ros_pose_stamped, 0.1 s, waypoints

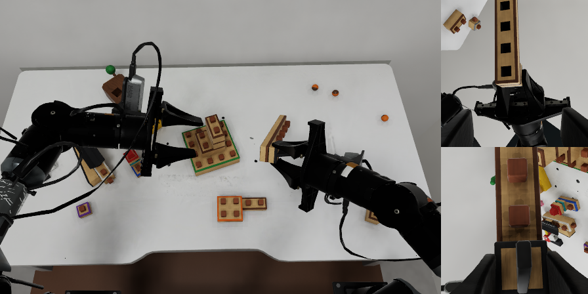R 254 -104 294, 61 63 -48, -64 3 -77, 30. L 275 55 331, 5 -95 -32, 55 -24 80, 58. Camera -1 4 850, 44 0 -90, -2 -100 -1
right_pose: {position: {x: 0.2541, y: -0.1037, z: 0.2945}, orientation: {x: -0.694, y: 0.510, z: -0.066, w: 0.504}}
right_gripper: {position: 0.0304}
left_pose: {position: {x: 0.2748, y: 0.0554, z: 0.3309}, orientation: {x: 0.774, y: 0.246, z: -0.147, w: 0.565}}
left_gripper: {position: 0.0577}

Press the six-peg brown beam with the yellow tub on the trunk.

right_pose: {position: {x: 0.2408, y: -0.0899, z: 0.3251}, orientation: {x: -0.660, y: 0.495, z: -0.057, w: 0.562}}
right_gripper: {position: 0.0000}
left_pose: {position: {x: 0.2632, y: 0.0254, z: 0.3389}, orientation: {x: 0.749, y: 0.219, z: -0.195, w: 0.593}}
left_gripper: {position: 0.0580}
